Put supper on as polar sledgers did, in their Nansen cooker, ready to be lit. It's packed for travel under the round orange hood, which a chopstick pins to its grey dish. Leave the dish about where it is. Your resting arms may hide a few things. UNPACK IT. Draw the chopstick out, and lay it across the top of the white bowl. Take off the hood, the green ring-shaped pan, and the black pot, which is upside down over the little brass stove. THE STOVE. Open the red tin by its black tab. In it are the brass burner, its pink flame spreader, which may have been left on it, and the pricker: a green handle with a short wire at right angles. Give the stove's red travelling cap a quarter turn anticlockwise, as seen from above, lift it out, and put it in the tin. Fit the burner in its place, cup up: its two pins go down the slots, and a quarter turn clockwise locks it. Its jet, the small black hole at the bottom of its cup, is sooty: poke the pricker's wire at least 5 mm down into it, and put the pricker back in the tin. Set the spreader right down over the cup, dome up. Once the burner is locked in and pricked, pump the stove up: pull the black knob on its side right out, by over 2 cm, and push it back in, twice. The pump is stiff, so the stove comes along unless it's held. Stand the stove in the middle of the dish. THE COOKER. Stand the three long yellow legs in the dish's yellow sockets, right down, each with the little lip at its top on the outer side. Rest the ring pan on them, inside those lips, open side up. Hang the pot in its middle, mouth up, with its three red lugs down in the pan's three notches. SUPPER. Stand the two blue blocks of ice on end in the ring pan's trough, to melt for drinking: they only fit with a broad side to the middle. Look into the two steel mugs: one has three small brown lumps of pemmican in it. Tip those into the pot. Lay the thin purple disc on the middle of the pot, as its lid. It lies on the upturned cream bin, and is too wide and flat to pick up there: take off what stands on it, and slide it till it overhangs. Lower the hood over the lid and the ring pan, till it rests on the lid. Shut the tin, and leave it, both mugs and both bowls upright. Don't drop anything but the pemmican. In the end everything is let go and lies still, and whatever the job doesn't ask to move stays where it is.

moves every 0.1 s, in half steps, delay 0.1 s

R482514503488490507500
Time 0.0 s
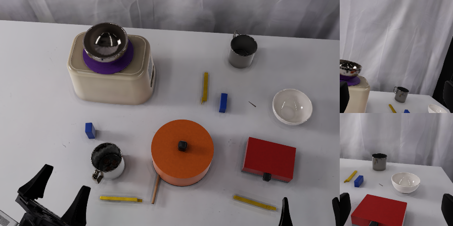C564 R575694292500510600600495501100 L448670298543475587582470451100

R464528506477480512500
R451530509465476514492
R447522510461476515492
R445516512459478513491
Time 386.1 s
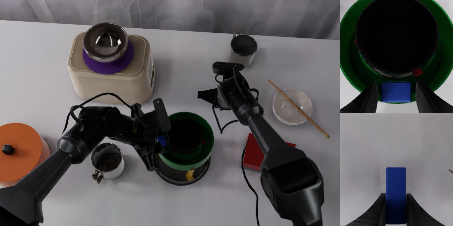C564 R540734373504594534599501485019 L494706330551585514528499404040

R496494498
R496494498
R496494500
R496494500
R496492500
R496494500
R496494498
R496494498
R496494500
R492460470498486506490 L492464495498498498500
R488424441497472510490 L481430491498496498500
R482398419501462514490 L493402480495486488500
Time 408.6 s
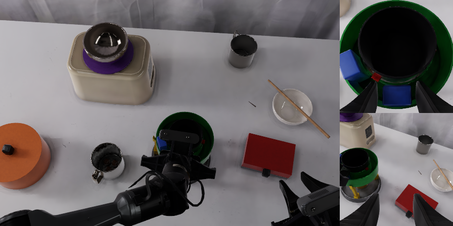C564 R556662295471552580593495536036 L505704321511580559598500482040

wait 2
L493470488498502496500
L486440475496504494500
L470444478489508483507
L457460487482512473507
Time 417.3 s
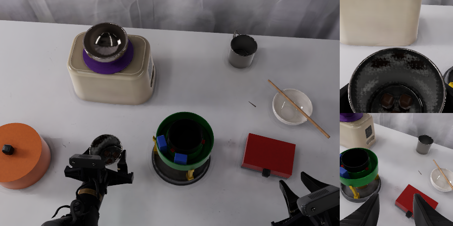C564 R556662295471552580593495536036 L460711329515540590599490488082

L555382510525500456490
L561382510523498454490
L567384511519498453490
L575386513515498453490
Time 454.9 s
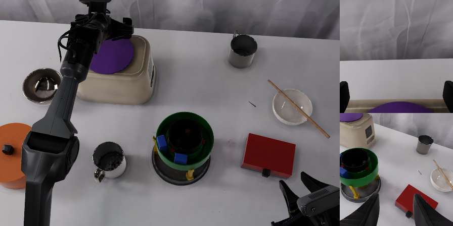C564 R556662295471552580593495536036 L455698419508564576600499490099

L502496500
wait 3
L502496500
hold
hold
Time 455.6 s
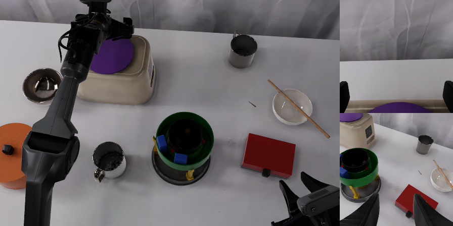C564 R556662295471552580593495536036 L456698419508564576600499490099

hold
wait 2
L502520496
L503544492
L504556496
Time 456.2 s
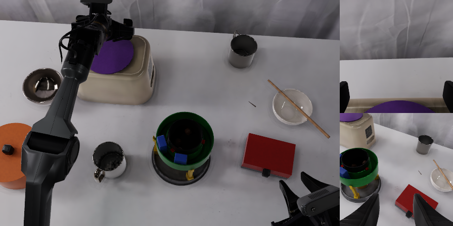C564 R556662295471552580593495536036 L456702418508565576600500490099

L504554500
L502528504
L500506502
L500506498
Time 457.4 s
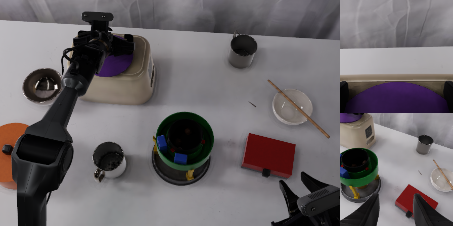C564 R556662295471552580593495536036 L455707411508563577600499490099

L497512456
L497514458
L495514460
L496514466
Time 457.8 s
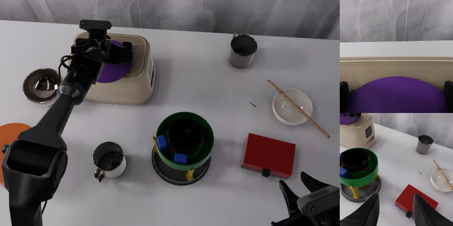C564 R556662295471552580593495536036 L455706405508562578600499490099

L496516478
L499516488
L499514492
L499516492
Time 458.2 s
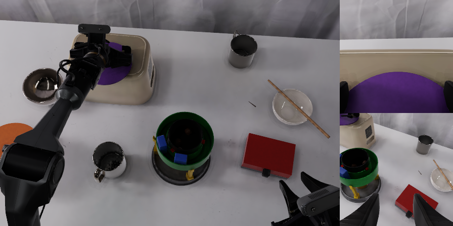C564 R556662295471552580593495536036 L455706403508562578600500490099

L499516492
L499516492
L500500500
L500486506
L500486506
L500492506
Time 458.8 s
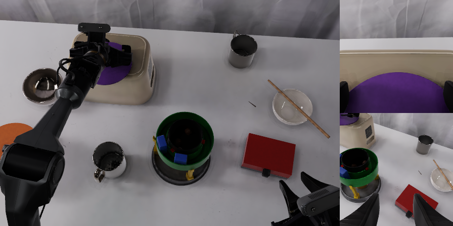C564 R556662295471552580593495536036 L455705403508563577600500490099

hold
L498504502
L498504502
hold
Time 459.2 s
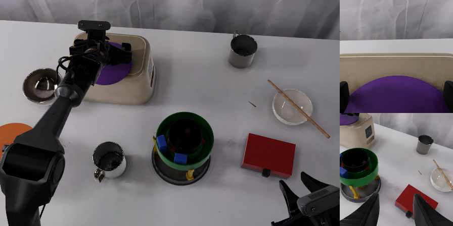C564 R556662295471552580593495536036 L455704403508563577600500490099

L498504502
hold
L497472490502498494500
L495440478501494490500
L491436455504488478495
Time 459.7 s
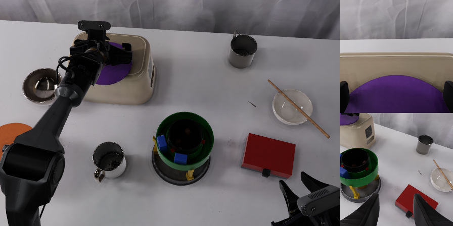C564 R556662295471552580593495536036 L455702402508563577600498491099

L488444437508484467495
L487462431511482459493
L488470437513480455495
L486472445515480455494
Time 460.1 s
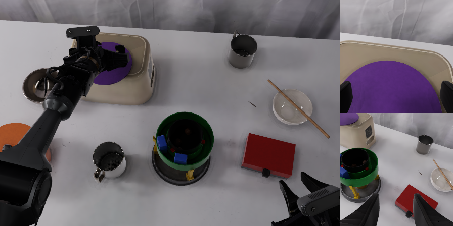C564 R556662295471552580593495536036 L454696391513559580598480499091

L487470451517478455500
L487472455517480455494
L487476457517480455495
L487480461517480455494
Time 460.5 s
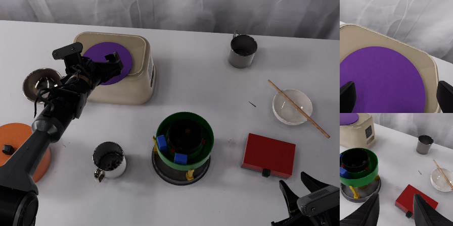C564 R556662295471552580593495536036 L453693382516550585590458508083

L488482465515480455500
L488486467515480455493
L490486469515480455495
L492490468515482455493
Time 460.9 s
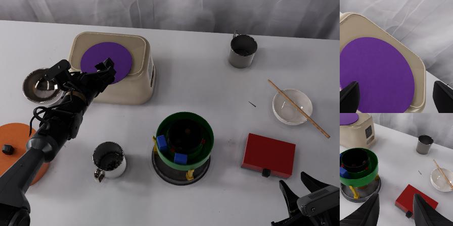C564 R556662295471552580593495536036 L451693375517541590576437514075

L492490468517482455495
L494492470517484453493
L496494470515484453500
L496496474515484455493
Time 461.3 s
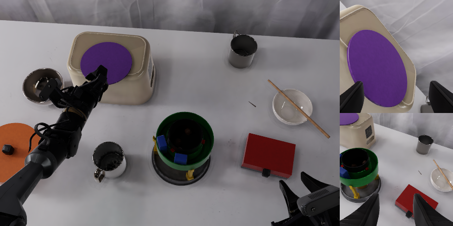C564 R556662295471552580593495536036 L450694370517531594557419517066

L496498474515484455495
L497504480515484455493
L497510482513486453495
L499522490511486455492
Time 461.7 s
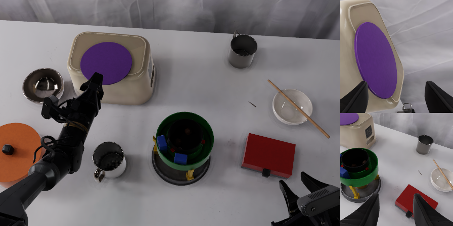C564 R556662295471552580593495536036 L450695366515521597533407515058

L500530496509486457494
L498526498508490469500
L498520502506492478494
L498518504505494484494
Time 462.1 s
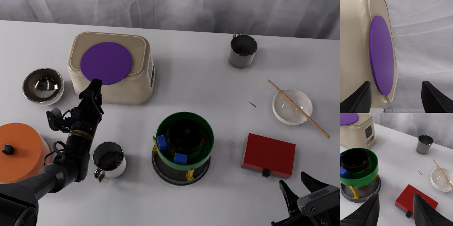C564 R556662295471552580593495536036 L451699365512515598514402513049

L500518504505494486500
L498518504503494486500
L498518504503494488500
L498518504503494488500
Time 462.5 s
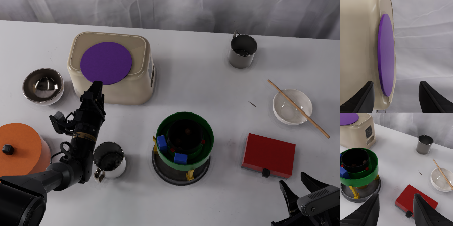C564 R556662295471552580593495536036 L451702366511512599505401512046

L498516504503494490500
L498510502504496494500
L496504502
L496500502
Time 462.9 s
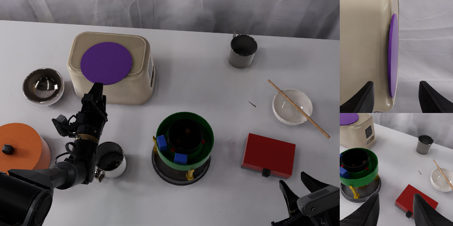C564 R556662295471552580593495536036 L451705367509511599501401511046

hold
hold
hold
hold
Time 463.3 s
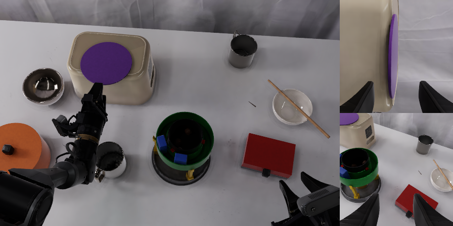C564 R556662295471552580593495536036 L451705367509511599501401511046

hold
hold
hold
L502498528
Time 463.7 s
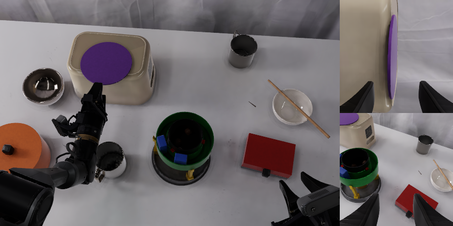C564 R556662295471552580593495536036 L451704367509510599501401510046

L506498552
L507498546
L503504542
L505506540
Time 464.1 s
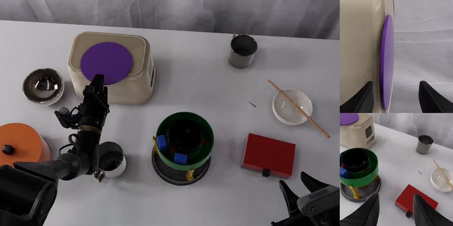C564 R556662295471552580593495536036 L452704374508509599499400509046

L504506532
L503504518
L502506506
L502506502
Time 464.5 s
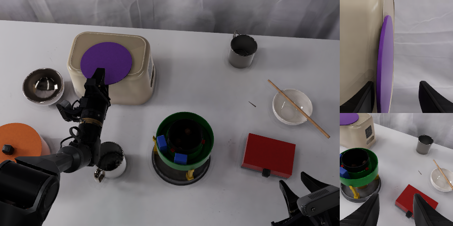C564 R556662295471552580593495536036 L452704377508509599499400509046

L502506502
L504504502498502502460
L502504502498502502460
L502502502498502502469
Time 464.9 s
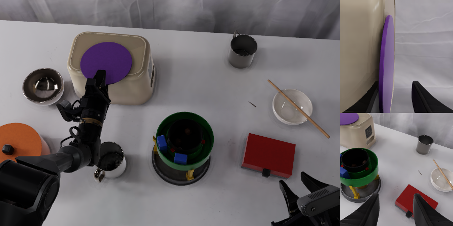C564 R556662295471552580593495536036 L452704378508510599499400510011

L502500502500502502489
hold
hold
hold
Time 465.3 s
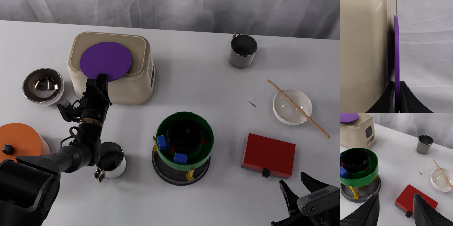C564 R556662295471552580593495536036 L452705378508510599500401510004

L502482500
L502468500
L500456500
L500444500
L498452500
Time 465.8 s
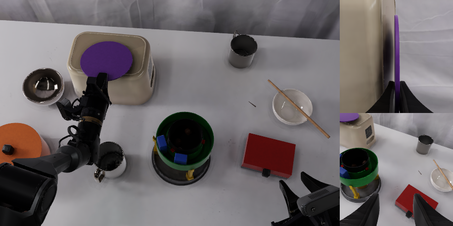C564 R556662295471552580593495536036 L453702378509512599501401512004

L498466500
L498478500
L498482500
L498480500
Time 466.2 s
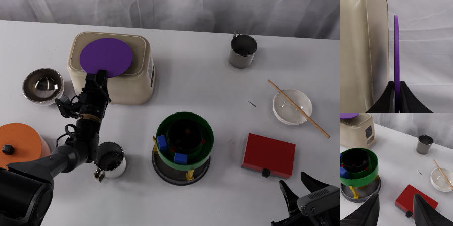C564 R556662295471552580593495536036 L453700378510512599501401512004

L498480500
L498480500
L496480500
L498480500
L498480500
L498480500
L498480500
L498480500
L498482500
L498488500
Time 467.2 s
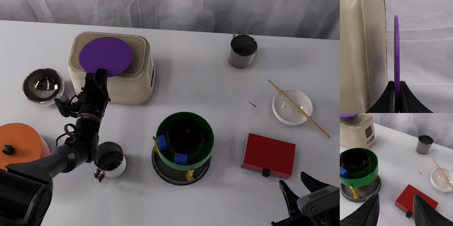C564 R556662295471552580593495536036 L453698378509510599501401510004

L498494500
hold
hold
L521496479498506500497
L539494455496514500497
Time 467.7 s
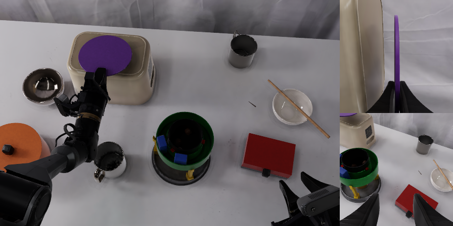C564 R556662295471552580593495536036 L453697377510510599500400510004

L550496442496518502497
L562502434494520502497
L567504431494522502497
L565504431496524502497
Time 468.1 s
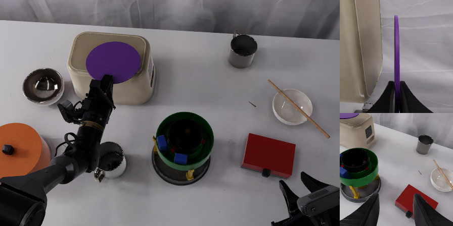C564 R556662295471552580593495536036 L461695368519511598502401511004

L563502431496524502497
L563502429496524502497
L563500431496524500497
L563502431498526500497
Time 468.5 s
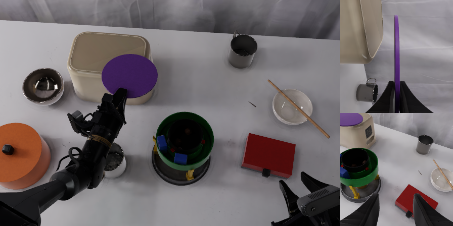C564 R556662295471552580593495536036 L471693357530512594504401512004

L563502429498526502497
L563502429498526502497
L563500429498526500497
L563502429498528500497
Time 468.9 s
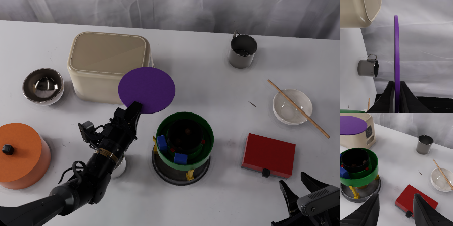C564 R556662295471552580593495536036 L481692347543512590505401511004

L561502430498528502497
L559502430498528500497
L556504436498524500497
L548504443498522500497
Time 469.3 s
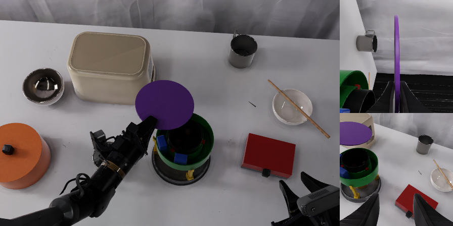C564 R556662295471552580593495536036 L490690337555511583506401510004

L539506453498518500497
L528506464498514502497
L524512468498512502497
L520516473498510502497
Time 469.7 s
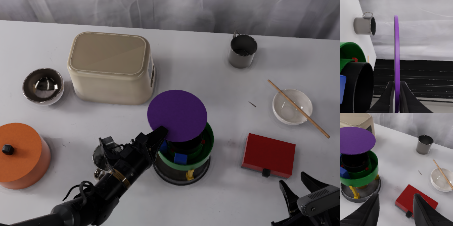C564 R556662295471552580593495536036 L495690331561511578507401509004

L518516475498510500497
L516514477498508500497
L517514479500508500497
L517516479500508500497
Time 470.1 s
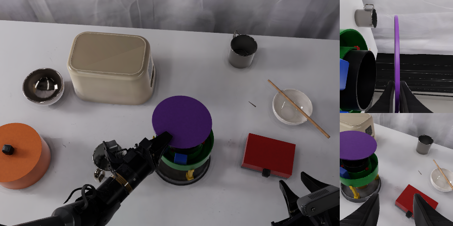C564 R556662295471552580593495536036 L498691328564512576507401509004

L515516481500508500497
L513516485498506500497
L509514489
L507512491
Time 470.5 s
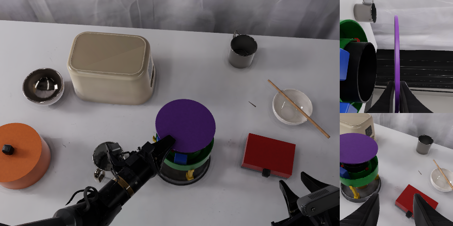C564 R556662295471552580593495536036 L499691327566511574507401509004

L506512494
L506512494
L504512494
L506512494
L504510494
L504508496
L502508496
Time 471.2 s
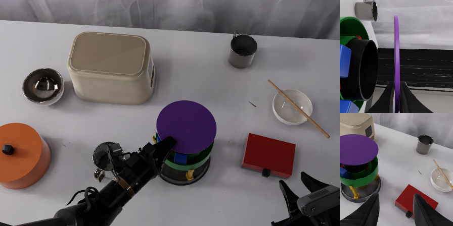C564 R556662295471552580593495536036 L499692326566512574507401509004

L502508496
L502508496
L502508496
L502508496
L502508496
L502508496
L502508496
L502506496
L502504498
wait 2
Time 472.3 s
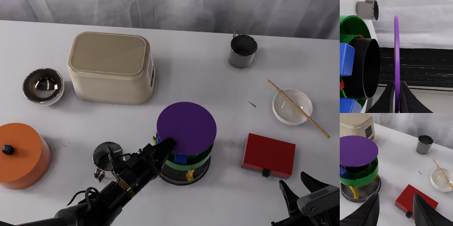C564 R556662295471552580593495536036 L499693326567512574508401510004

hold
L498510498
L496518496
L496520496
L496520496
L498516498
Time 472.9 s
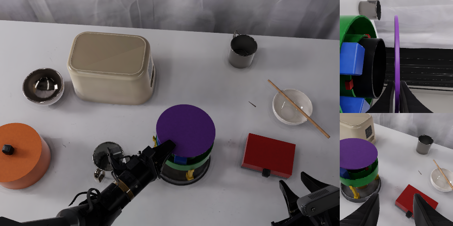C564 R556662295471552580593495536036 L499696325567512574508401510004

L498514498
L500514500
L500514500
L500510500
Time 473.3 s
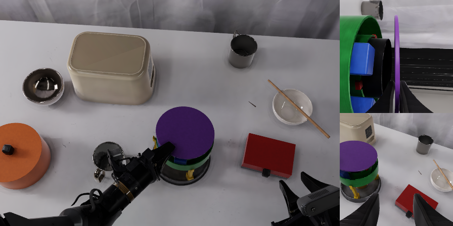C564 R556662295471552580593495536036 L499698325567512574508401510004

L500506500
hold
hold
hold
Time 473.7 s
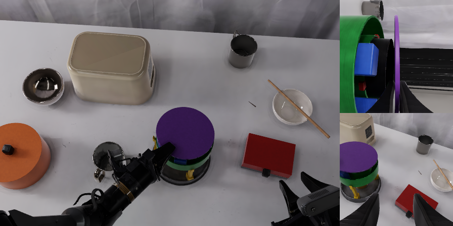C564 R556662295471552580593495536036 L499699325567512574507401509004

L498502498500500502533
L498502498500500502533
L500502500500500502523
L500502500500500502505
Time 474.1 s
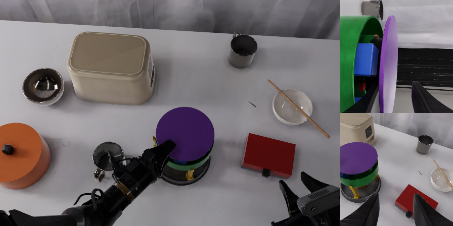C564 R556662295471552580593495536036 L499699325567512574507401509035

hold
hold
hold
hold
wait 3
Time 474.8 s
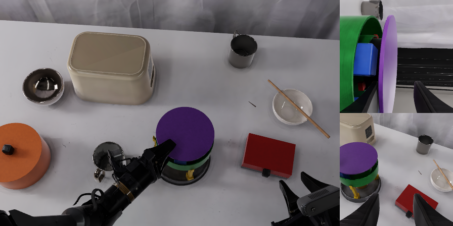C564 R556662295471552580593495536036 L499699325567512574508401509036

L478504477
L455504457
L449502451500500502500
L440498470509494513500
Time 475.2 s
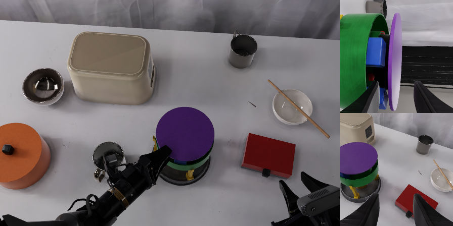C564 R556662295471552580593495536036 L494700320567514573510401510036

L433496489516490527500
L430500501519486539500
L428508509517484543500
L425514515515484545500
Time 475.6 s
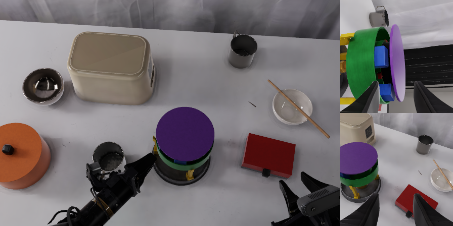C564 R556662295471552580593495536036 L484699318561517577527404500036

L425514515513484547500
L423514513511486547500
L421514513509486547500
L419516514507486548500
